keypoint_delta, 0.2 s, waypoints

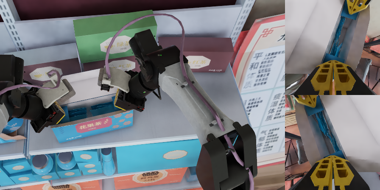R -36 733 408, -56 83 0, 8 5 100, 0. L -189 729 370, 47 83 30, 59 -4 -81, 0. Camera 856, 3 86 51, 100 -4 0

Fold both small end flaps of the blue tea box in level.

R501492496501501510501499510 L504496497497501505497499505
